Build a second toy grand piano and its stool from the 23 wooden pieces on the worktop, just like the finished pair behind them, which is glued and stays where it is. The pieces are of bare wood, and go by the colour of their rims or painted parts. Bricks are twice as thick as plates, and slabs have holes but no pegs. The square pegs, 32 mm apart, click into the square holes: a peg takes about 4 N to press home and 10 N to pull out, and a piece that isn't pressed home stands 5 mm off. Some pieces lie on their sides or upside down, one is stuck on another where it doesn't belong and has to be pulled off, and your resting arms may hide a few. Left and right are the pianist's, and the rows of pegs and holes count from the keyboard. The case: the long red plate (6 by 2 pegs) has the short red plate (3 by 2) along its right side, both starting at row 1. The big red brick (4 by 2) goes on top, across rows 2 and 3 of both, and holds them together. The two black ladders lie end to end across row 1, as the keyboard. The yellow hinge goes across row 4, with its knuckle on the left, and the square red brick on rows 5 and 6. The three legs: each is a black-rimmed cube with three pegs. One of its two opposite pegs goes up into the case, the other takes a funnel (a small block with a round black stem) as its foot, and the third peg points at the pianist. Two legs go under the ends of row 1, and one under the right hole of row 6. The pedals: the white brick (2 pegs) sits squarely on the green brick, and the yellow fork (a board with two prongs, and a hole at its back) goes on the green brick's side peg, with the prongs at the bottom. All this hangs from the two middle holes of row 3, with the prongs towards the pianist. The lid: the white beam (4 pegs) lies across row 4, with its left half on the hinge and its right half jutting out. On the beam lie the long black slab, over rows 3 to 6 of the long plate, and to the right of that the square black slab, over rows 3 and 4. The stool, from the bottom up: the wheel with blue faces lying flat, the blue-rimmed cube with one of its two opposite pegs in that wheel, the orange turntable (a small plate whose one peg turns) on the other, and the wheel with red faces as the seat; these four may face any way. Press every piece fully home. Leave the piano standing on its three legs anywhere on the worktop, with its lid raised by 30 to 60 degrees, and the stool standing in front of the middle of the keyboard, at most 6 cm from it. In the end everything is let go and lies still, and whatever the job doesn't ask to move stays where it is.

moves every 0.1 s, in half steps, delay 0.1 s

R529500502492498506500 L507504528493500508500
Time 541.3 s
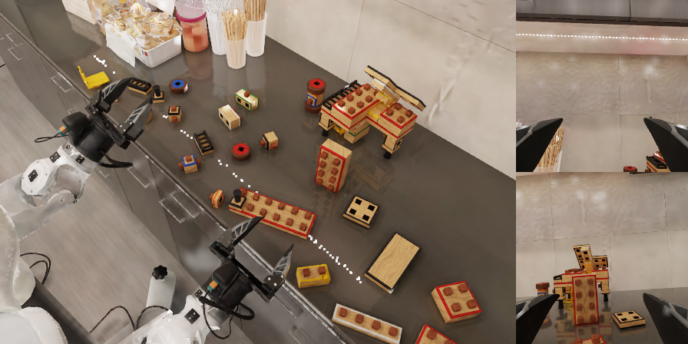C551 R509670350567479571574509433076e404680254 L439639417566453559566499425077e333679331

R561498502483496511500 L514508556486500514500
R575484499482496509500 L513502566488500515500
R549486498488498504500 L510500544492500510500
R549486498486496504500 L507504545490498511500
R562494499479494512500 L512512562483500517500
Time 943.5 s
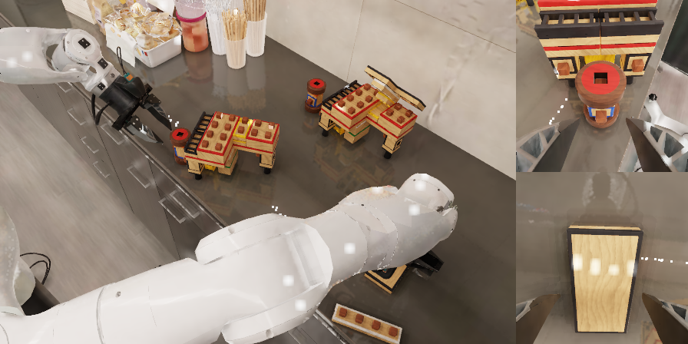C551 R571696348517597519424501565074e499602295 L444685426567571477468500405043e328619411

R502516507
R502514507
R500514506e496508518
R500514506e495508520
R503510499
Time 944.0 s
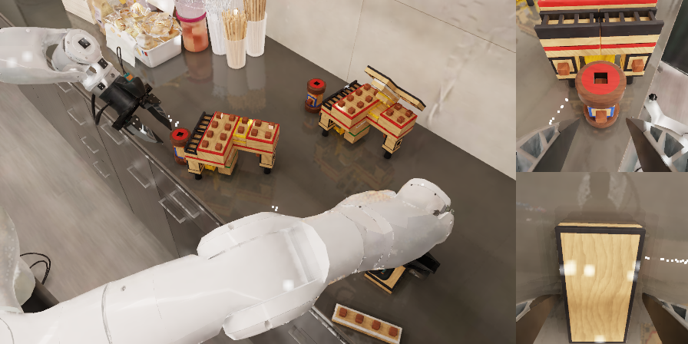C551 R571700349517596520424500565074e498605298 L444685426567571477468500405043e328619411

R502504501500502500460
R501500504500500500460
R501500503500500500460
R499500502500500500460
R499500502500500500460
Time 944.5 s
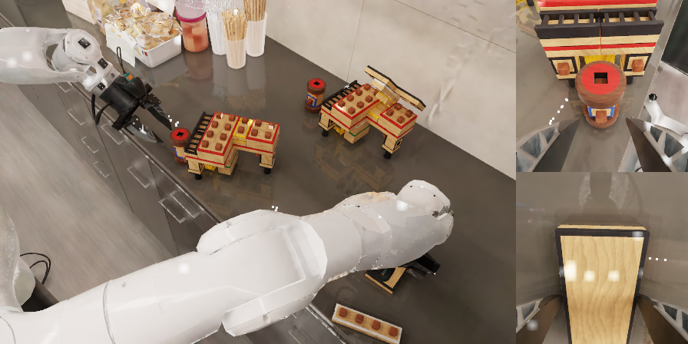C551 R571701349517597520424500565063e498605298 L444685426567571477468500405043e328619411

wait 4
R500478500
R499456497500498500490
R484450479500490500490
R466460458500486500490
R465474462499488502490
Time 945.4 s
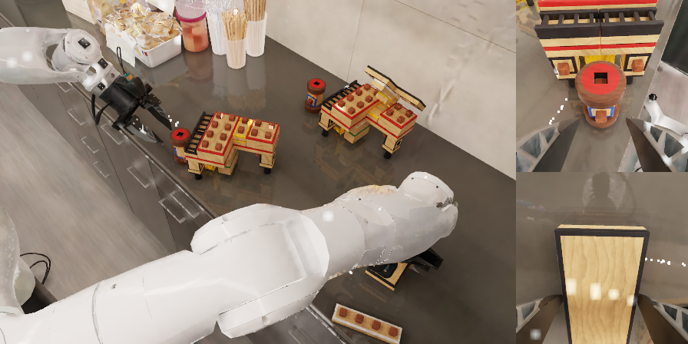C551 R569694347516597520421500561063e497598295 L444685426567571477467500405043e328619411

R461484461499488502490
R453488452500484500490
R448488443500484500490
R465492467502490501490
R466494465501492503490
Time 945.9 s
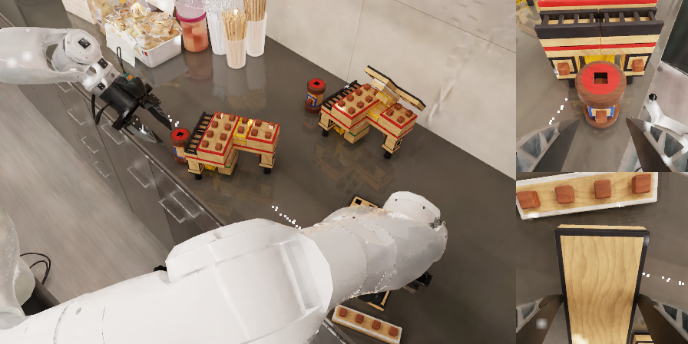C551 R558690336513597522414500551063e495584282 L444685426567571477467500405043e328619411

R461494459500488500490
R461494459500488500490
R466494469500490500490
R478496479
R484504484501496503490
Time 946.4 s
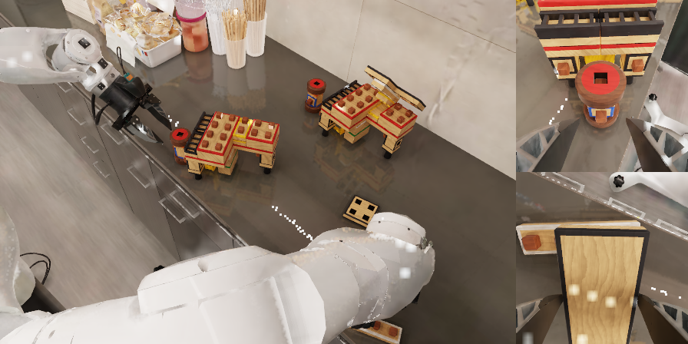C551 R550689328511597523409501543063e492578273 L444685426567571477467500405043e328619411

R486510485502496501490
R486512485500496500490
R489510488
R491508490502496501490
R491508490
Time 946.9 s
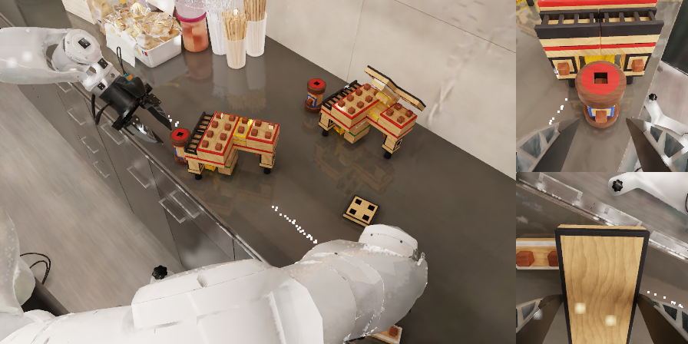C551 R547691324510597523408500539063e492578270 L444685426567571477467500405043e328619411

R491508490
R493508491500498500490
R496504494
hold
hold
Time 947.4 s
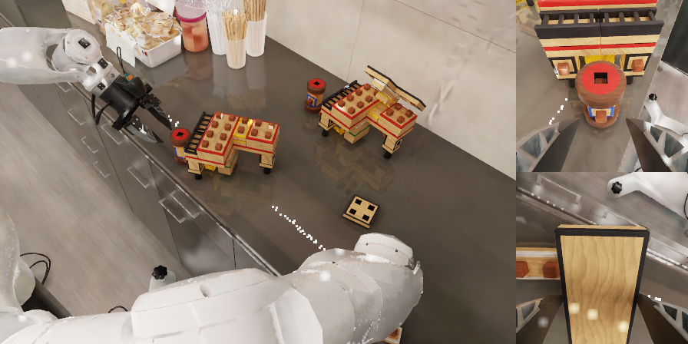C551 R545692323510597524407500537063e492578269 L444685426567571477467500405043e328619411

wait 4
R501504498
R501508498
R501510498
R500508500
R502506501
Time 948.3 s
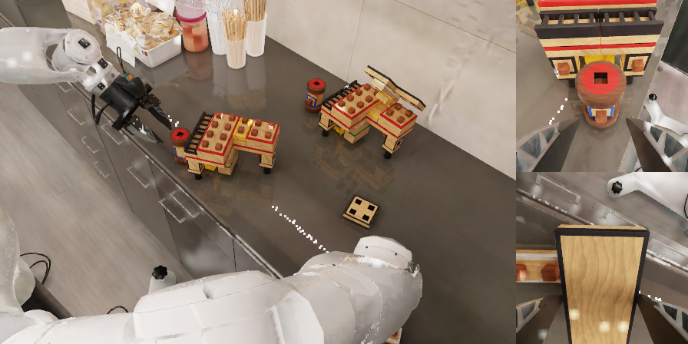C551 R545694322509597524407500537063e492578269 L444685426567571477467500405043e328619411

R501506503
R501508503
R503508503
R500512500
R495516496
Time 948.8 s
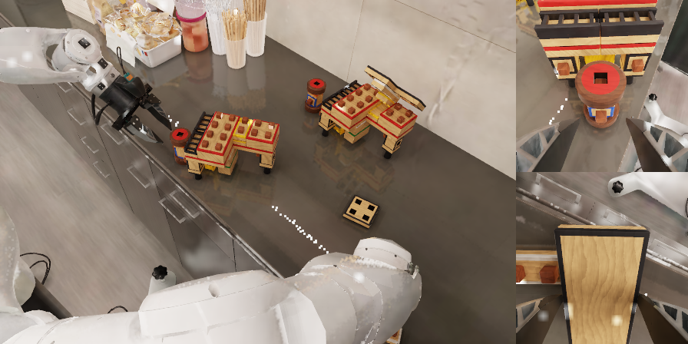C551 R545695323510597524407500537063e493579269 L444685426567571477467500405043e328619411

R495514496499500502490
R495514496
R493516495
R493516495497500503490
R493512495
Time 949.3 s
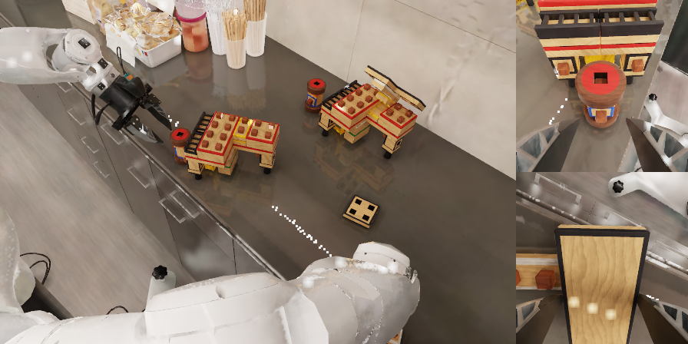C551 R545697322510597524407500537063e493580269 L444685426567571477467500405043e328619411

R493510495
R496506499
R497502501500500500490
R499500504
R501498504
R501500504
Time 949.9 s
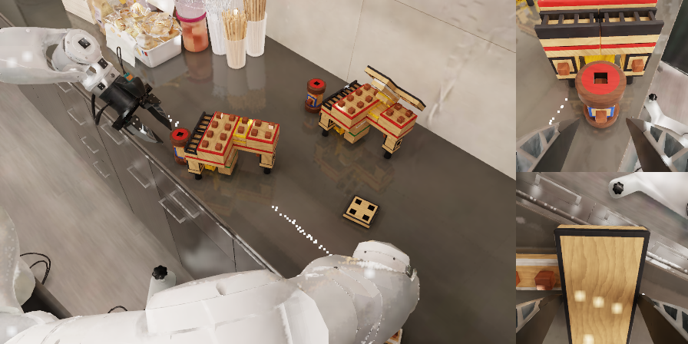C551 R545697322510597523407500537063e493580270 L444685426567571477467500405043e328619411

hold
hold
hold
R499500502502500501514
R499500502502500501513
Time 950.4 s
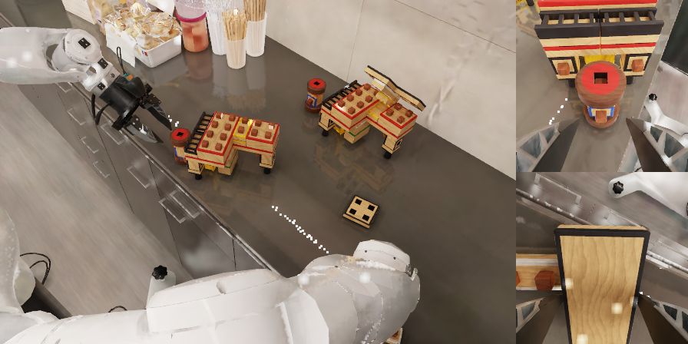C551 R546697323510597524407500537064e493580270 L444685426567571477467500405043e328619411

R500500500500500500510
hold
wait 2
R498474495
R497450490
R498440489
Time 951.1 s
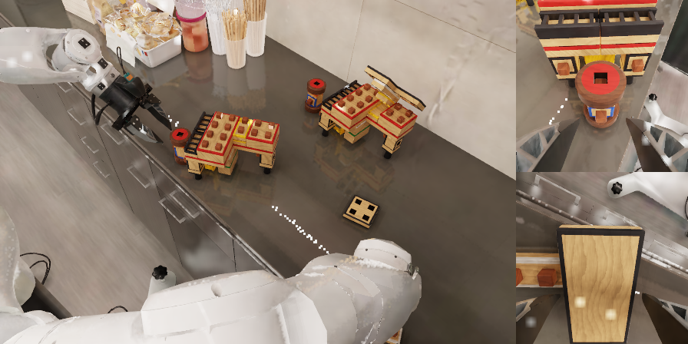C551 R545694322509597524407500537074e492579269 L444685426567571477467500405043e328619411

R496442486
R499466491
R501490496
R497502497
hold
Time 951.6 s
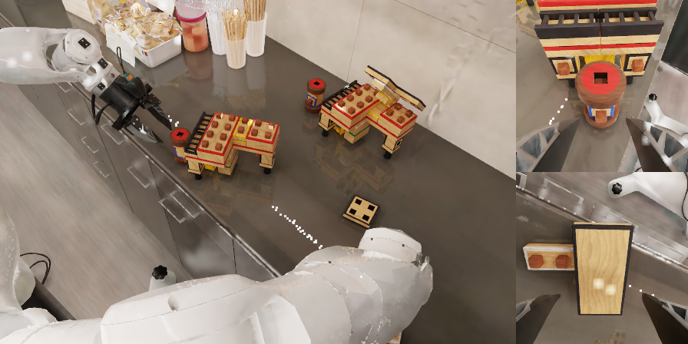C551 R545685321510597524407500537074e489574266 L444685426567571477467500405043e328619411

hold
hold
hold
R506502500503496510500
R512502502506494519500
R518504502507496517500
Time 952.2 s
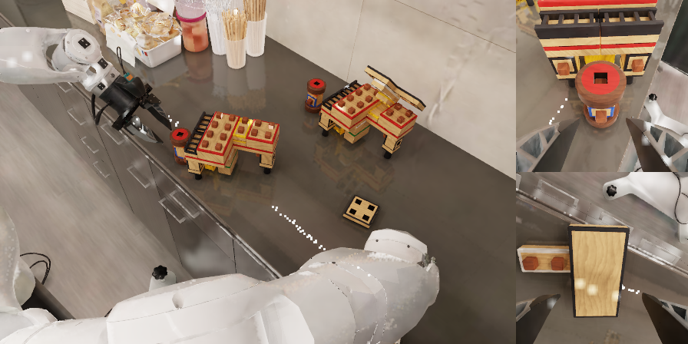C551 R545685321503597525407494535074e490575267 L444685426567571477467500405043e328619411

R516504503509496516500
R516504503510496519500
R518504502509496518500
R515504501506498508500
R508502501
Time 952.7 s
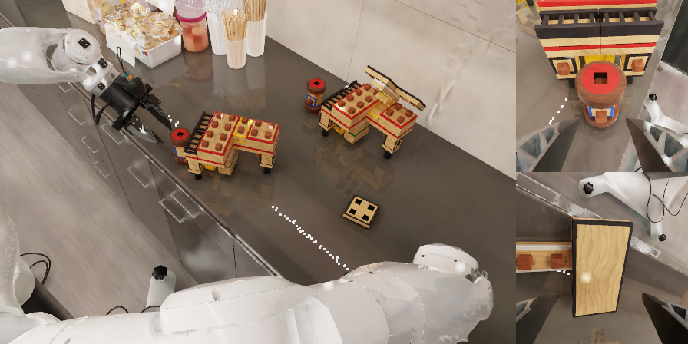C551 R548686321487594532408477530074e495583270 L444685426567571477467500405043e328619411

hold
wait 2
R498520506
R495536509
R493538508
R493526508
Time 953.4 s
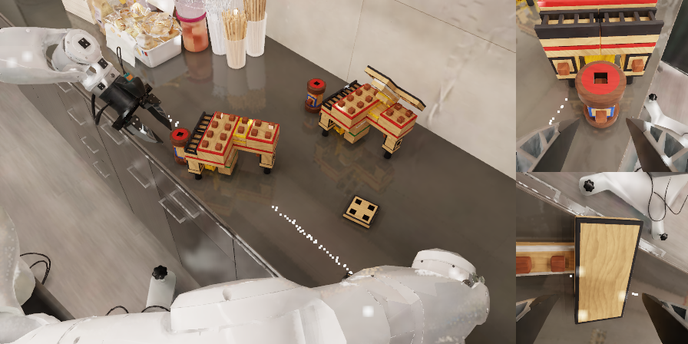C551 R548690322487594533408477530074e496586271 L444685426567571477467500405043e328619411

R495522507
R495518507
R496518505
R496516505
R496516505
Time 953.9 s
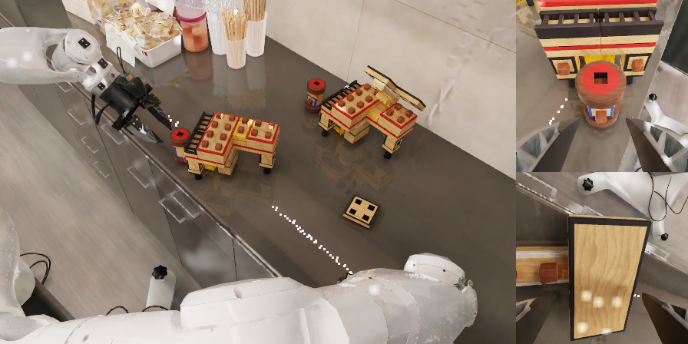C551 R547695324487594533408477530074e498588272 L444685426567571477467500405043e328619411

R495514507
R498512506
R499506504500500500460
R499502502500500500460
R499500502498500499460
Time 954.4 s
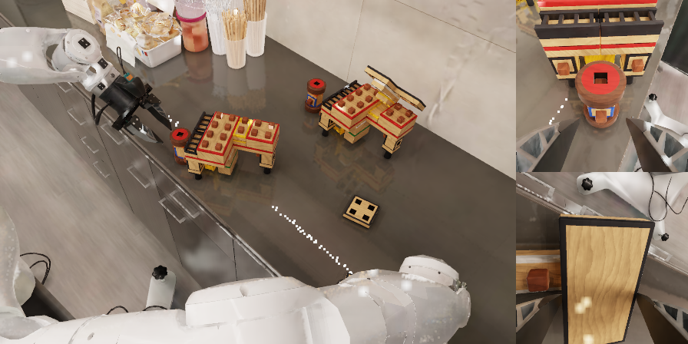C551 R546698324487594533408476530064e498590273 L444685426567571477467500405043e328619411

R499500502498500499460
R499500502500500500460
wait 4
R500478500
R500454500500502500490
R503424499496514499490
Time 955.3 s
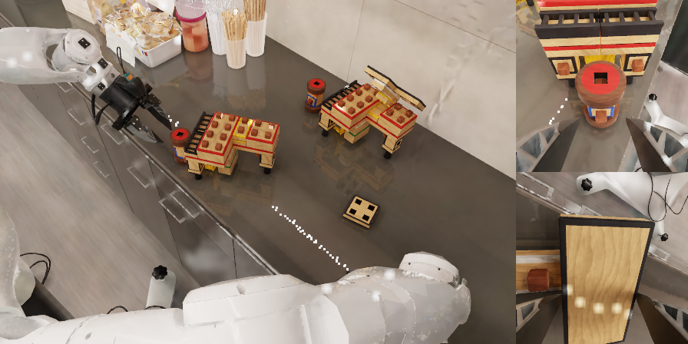C551 R546697325487594532408476531064e498589273 L444685426567571477467500405043e328619411

R503410499494524500490
R503392503494530498490
R503386499494532498490
R499384508496532499490
R497386516496532499490
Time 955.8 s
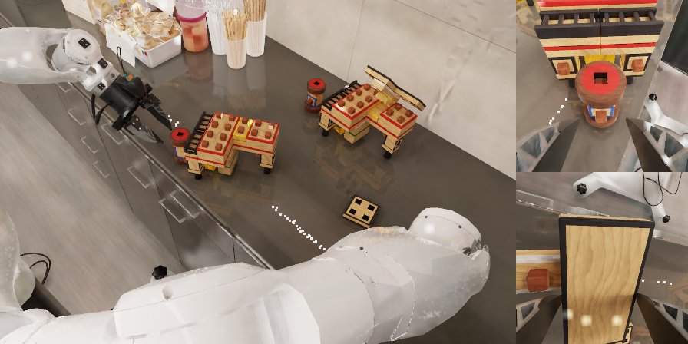C551 R546670325494595530419478554064e489574269 L444685426567571477467500405043e328619411

R485424537496528499490
R477460553497524497490e455452567
R468480554496520501490e452456583
R484488526494512498490
R484498528496512499490
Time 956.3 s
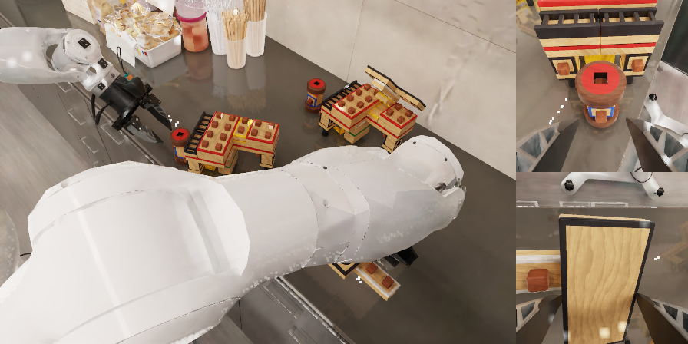C551 R541655337501596528433480572064e478562280 L444685426567571477467500405043e328619411

R477500547498520499490
R470500561496520499490e454486581
R481504536496512499490e466492560
R484504535496512499490
R479502548498520499490
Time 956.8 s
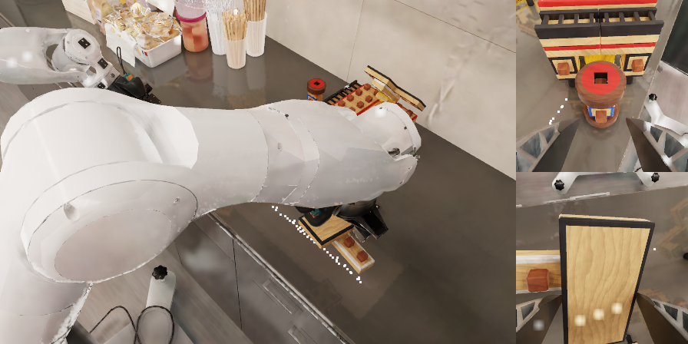C551 R535655349506596527445481581064e469559295 L444685426567571477467500405043e328619411

R470502561497520497490
R482504534496514499490
R481502536498514499490e479504529
R478500550499520497490e474506531
R469498570501518498490
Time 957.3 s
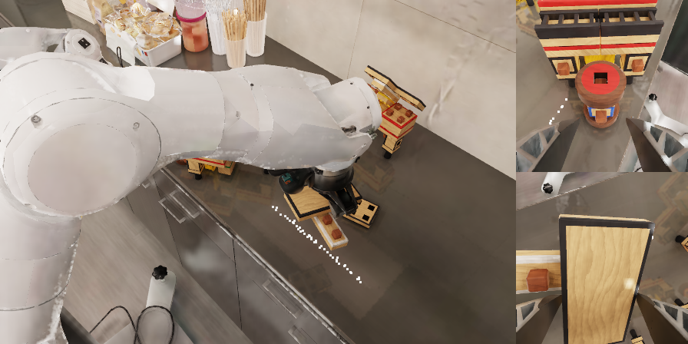C551 R529655361511596524460482590064e460560307 L444685426567571477467500405043e328619411

R481500542499512497490
R484500539499512497490
R480498552501518498490e497504508
R472498567501520496490e506504502
R476496551503512499490
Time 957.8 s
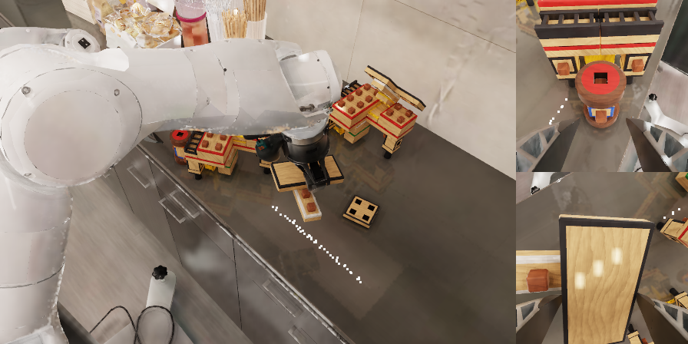C551 R523655375517596522475483595064e455562315 L444685426567571477467500405043e328619411

R476498549501510498490
R476498557503518499490e504512512
R467500569503518499490e510516514
R477498547502512501490
R476498549503512499490
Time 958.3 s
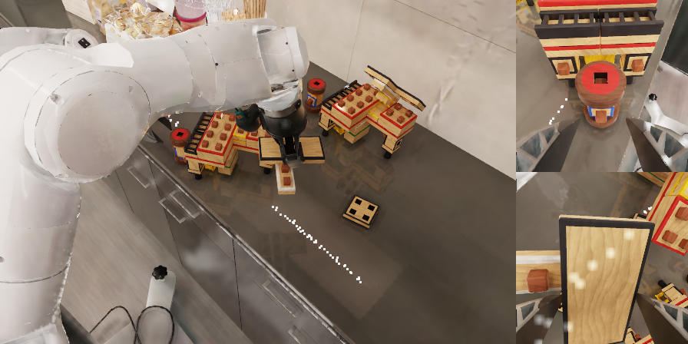C551 R516655388521596520489482598064e456565318 L444685426567571477467500405043e328619411

R475498559503518497490
R467500571503518497490e509526522
R480500546503512497490e520518509
R474498550504510499490
R477498553503516499490
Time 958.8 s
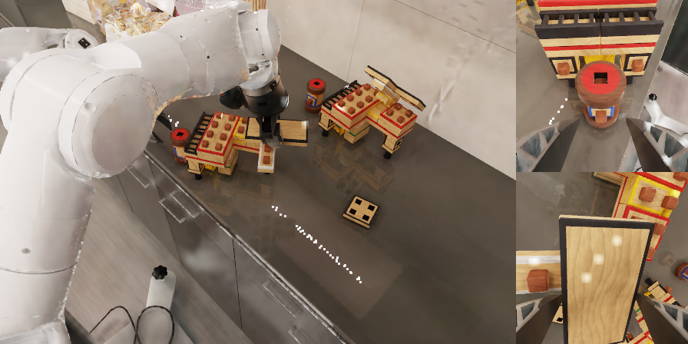C551 R510655401526595518504480598064e456570323 L444685426567571477467500405043e328619411

R473500558504514499490
R482500546505512498490e512532519
R489498530503506497490e517520506
R488506523502504501490
R493512519502506501490
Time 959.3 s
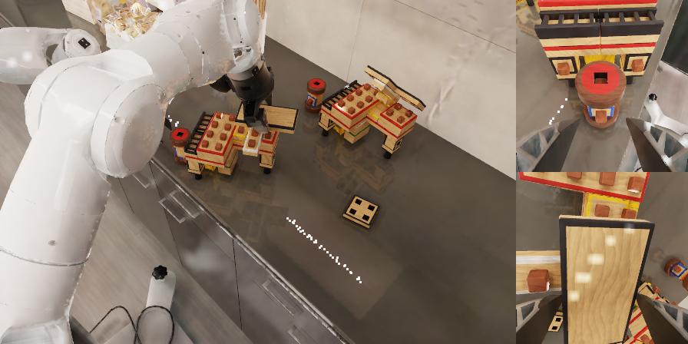C551 R506656411529594517514478597064e457577329 L444685426567571477467500405043e328619411

R491514518502506501490
R495510515
R495508513501502498490e512514502
R496508511501504498490e515514501
R491508514504504501490
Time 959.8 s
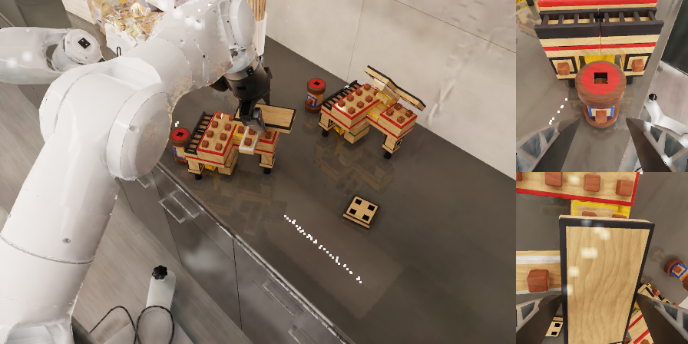C551 R504659415531594516518477596064e458582331 L444685426567571477467500405043e328619411

R495508513
R499504508
R501500504
R503498503
R501498503
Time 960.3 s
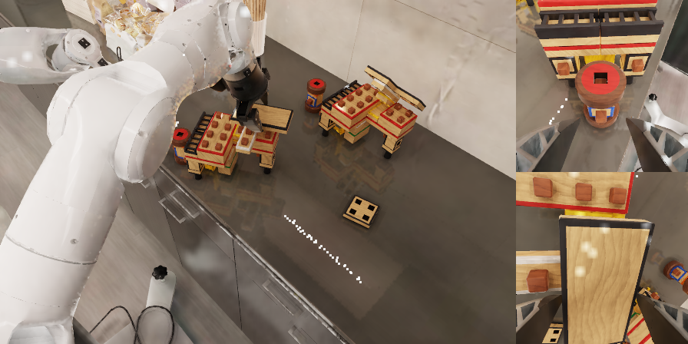C551 R503660416530594517520476595064e459583332 L444685426567571477467500405043e328619411

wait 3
R489500507
R480502510
R476502508
R481502506
R486500504e511504498
R487504502e514504496
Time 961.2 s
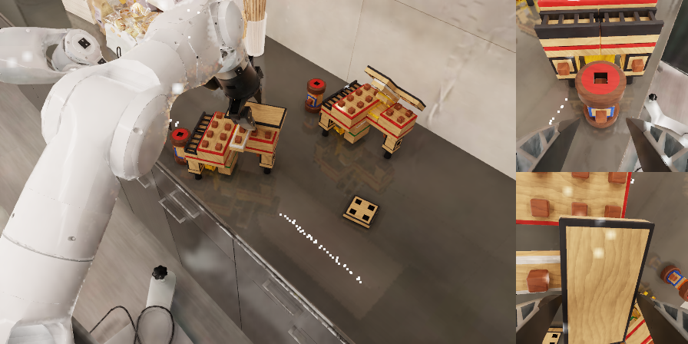C551 R499660418532593517519476595064e457584333 L444685426567571477467500405043e328619411

R482510502
R485510501
R484508503
R487506502
R491504501e511504498
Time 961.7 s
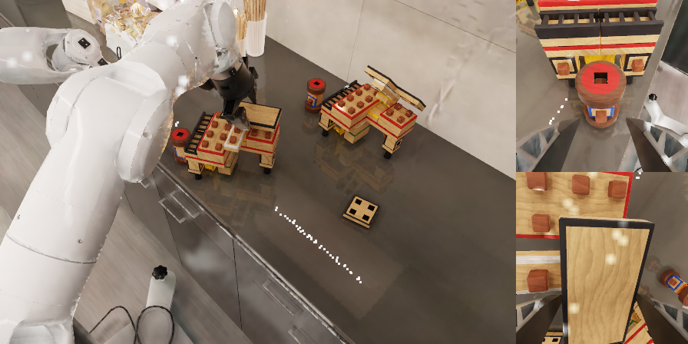C551 R496662419531593517520476595064e458584332 L444685426567571477467500405043e328619411

Re514504496
R496504499
hold
hold
hold
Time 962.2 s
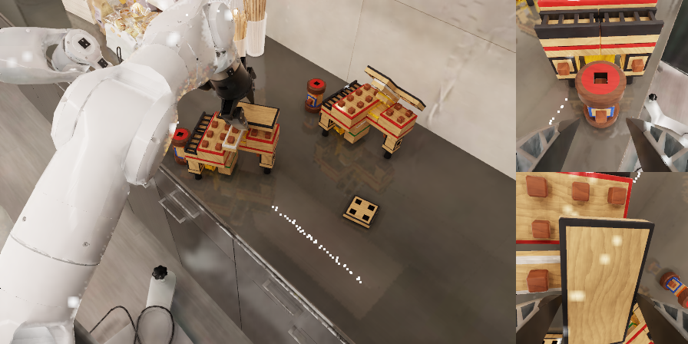C551 R495662419531593518519476595063e459585332 L444685426567571477467500405043e328619411

hold
hold
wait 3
R501502498500502500490
R501504498
R500504500
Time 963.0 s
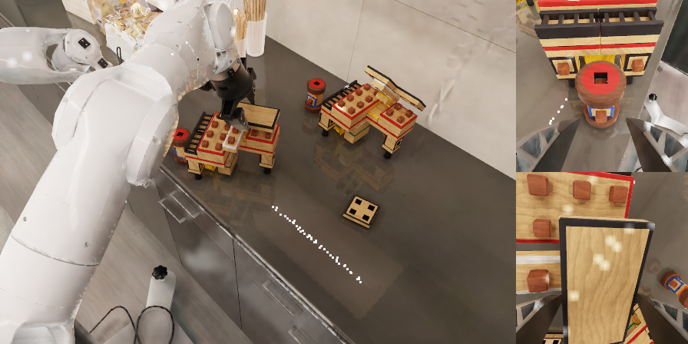C551 R496662419531594517520476595063e460585332 L444685426567571477467500405043e328619411

R500506500
R499508502e515510499
R501508503e518512498
R497510503
R496514499
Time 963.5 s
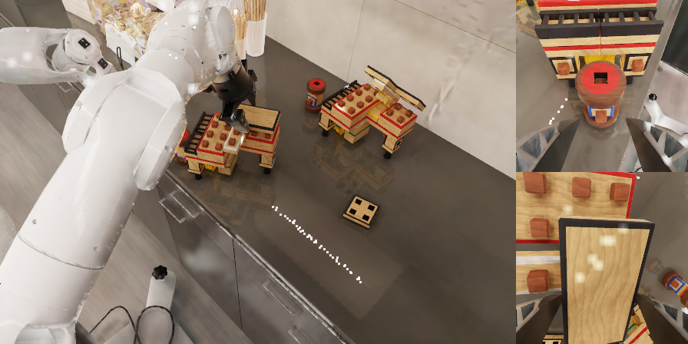C551 R496663419531593517520476595063e462586332 L444685426567571477467500405043e328619411

R495518496497500503490
R495516496
R493518495
R491520495
R492522493e513514500
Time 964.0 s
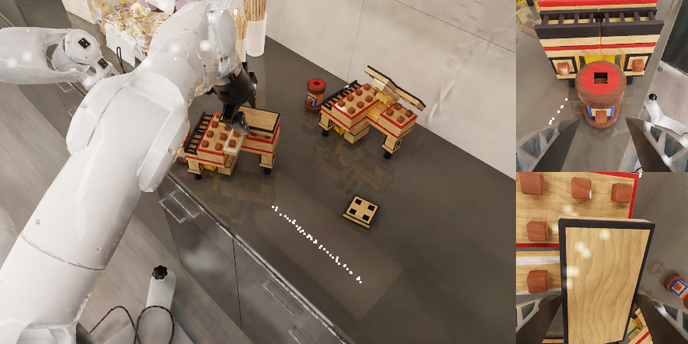C551 R496665419531594517520476595063e463587332 L444685426567571477467500405043e328619411

R492520493e515514499
R489520494496500505490
R493514495
R497508497497500501490
R497504497
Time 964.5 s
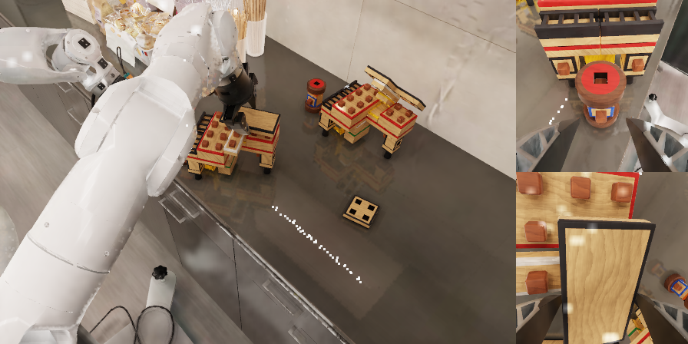C551 R496666419530594517521476595063e464589332 L444685426567571477467500405043e328619411

R498502499501500498490
hold
hold
hold
hold
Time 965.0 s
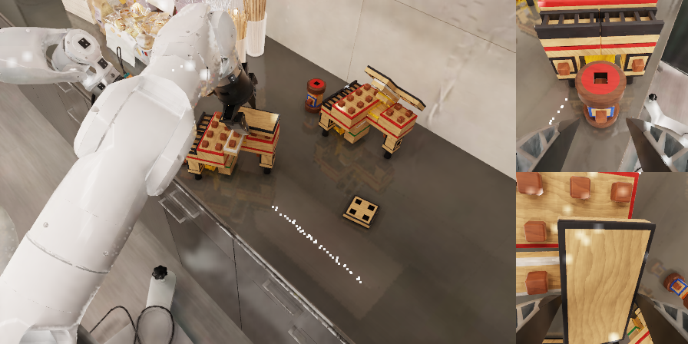C551 R496666419531593517520475595063e464588332 L444685426567571477467500405043e328619411

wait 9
R498502499499500502514
R498502499499500502513
R499502497498500499510
hold
hold
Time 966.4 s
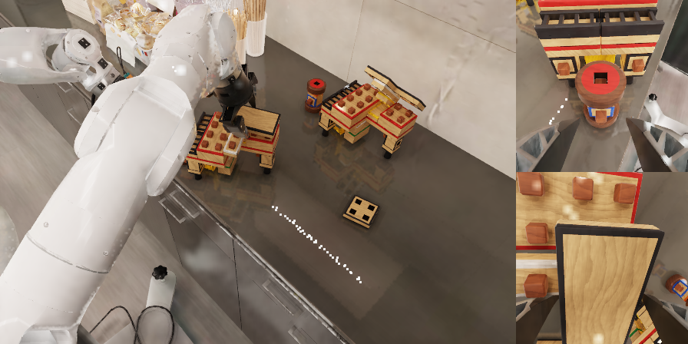C551 R496666419531594517520476595074e464588332 L444685426567571477467500405043e328619411

hold
R495472496
R490448492
R488436492
R489440490503500499500
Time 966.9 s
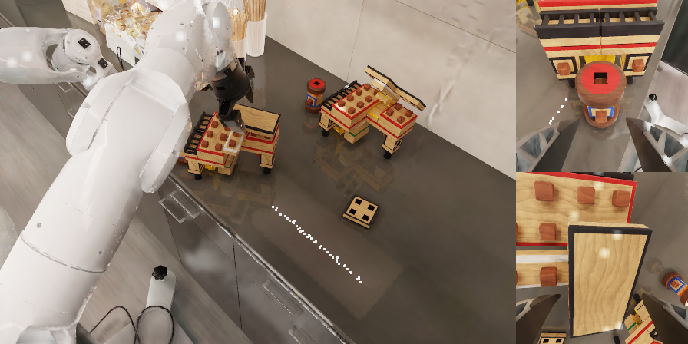C551 R494660418531594516520477595074e463585330 L444685426567571477467500405043e328619411

R493464495e507482486
R498488499e509498493
hold
hold
hold
